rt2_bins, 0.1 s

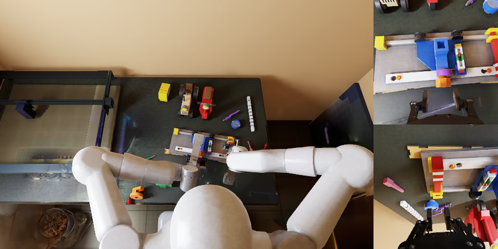R 426 -158 106, 50 -9 -86, 17 98 -1, 20. L 382 5 81, 58 -16 -80, -20 -98 5, 43. Camera 36 52 1191, 42 0 -91, 0 -100 0

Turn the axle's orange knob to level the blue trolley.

0 128 126 129 128 128 128 187 129 127 127 128 128 128 97
